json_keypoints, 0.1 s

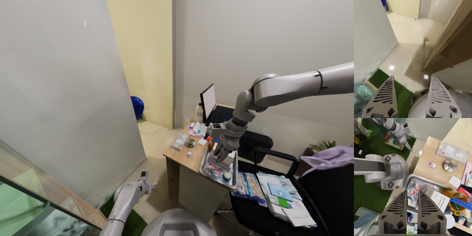R 391 -201 169, 1 14 -99, 99 -13 0, 37. L 416 237 -217, 46 1 -89, 0 -100 -2, 119. Base. Camera 49 24 642, 84 0 -54, 0 -100 1
{"right": {"points": [389.7, -217.9, 287.9, 363.1, -197.6, 169.2, 419.6, -204.8, 168.9]}, "left": {"points": [360.6, 235.1, -110.4, 416.4, 167.3, -217.8, 416.3, 306.2, -215.6]}, "base": [0.0, 0.0, 0.000]}

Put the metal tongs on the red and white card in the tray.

{"right": {"points": [390.1, -217.7, 288.8, 362.8, -197.3, 170.1, 420.6, -204.7, 169.9]}, "left": {"points": [360.6, 235.1, -110.3, 416.4, 167.3, -217.7, 416.3, 306.2, -215.5]}}
